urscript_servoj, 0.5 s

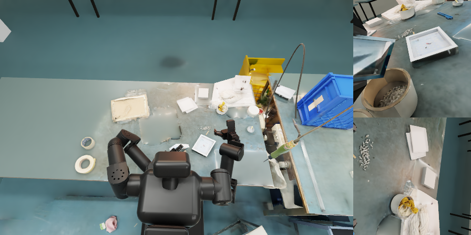R joints 0 -11 -15 -133 21 72 52, 460 -331 171, 78 21 -59, 26 -96 0, 107. L joints -73 25 -134 -143 -40 89 -23, 306 -29 113, 65 -45 -61, -36 52 -77, 63. Camera -120 -34 1335, 49 2 -87, 4 -100 0
servoj([-0.0039, -0.1976, -0.2654, -2.3256, 0.3708, 1.2566, 0.9009]) # right
rq_move(0) # right
servoj([-1.2655, 0.4295, -2.3402, -2.4877, -0.6931, 1.5550, -0.3984]) # left
rq_move(103) # left

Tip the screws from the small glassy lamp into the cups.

servoj([-1.3152, 0.2317, -2.6370, -2.2025, -1.5587, 1.5572, -1.1219]) # left
rq_move(203) # left
